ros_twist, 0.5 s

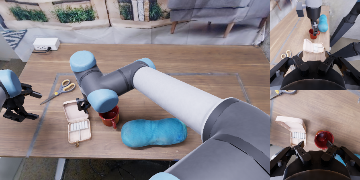R 478 207 119, 0 0 -100, 35 -94 0, 85. L 439 416 204, 11 -66 -75, -99 -17 1, 85. Camera 91 47 795, 58 0 -81, 1 -100 0

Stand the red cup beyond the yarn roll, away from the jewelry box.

right_twist: {linear: {x: -0.002, y: -0.002, z: -0.043}, angular: {x: 0.00, y: 0.00, z: 0.00}}
right_gripper: {position: 0.042}
left_twist: {linear: {x: 0.000, y: 0.000, z: 0.000}, angular: {x: 0.00, y: 0.00, z: 0.00}}
left_gripper: {position: 0.085}
